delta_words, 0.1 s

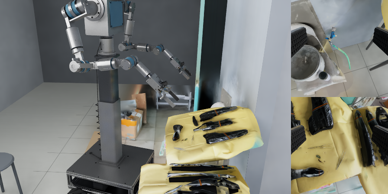R 180 569 1447, 71 67 -24, -33 1 -94, 92. L 380 633 2217, 69 68 -23, -34 3 -94, 92. Base. Camera 834, 0 34 94, 100 0 0

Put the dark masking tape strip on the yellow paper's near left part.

R right 0 L right 0 B509505500
